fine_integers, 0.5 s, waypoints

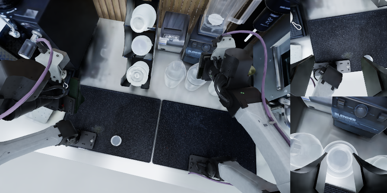R 374 -180 194, 82 25 -52, 29 -96 0, 44. L 128 254 281, 63 -9 -77, -15 -99 -1, 86. Camera 17 -15 740, 31 7 -95, 21 -98 0
37383,-17956,19351,-25869,-3840,-14614,4369,12759,25377,28138,29079,-2227,10431,8643

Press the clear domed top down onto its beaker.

37341,-17967,18524,-25830,-3886,-14678,0,12748,25365,28111,29081,-2234,10414,8676
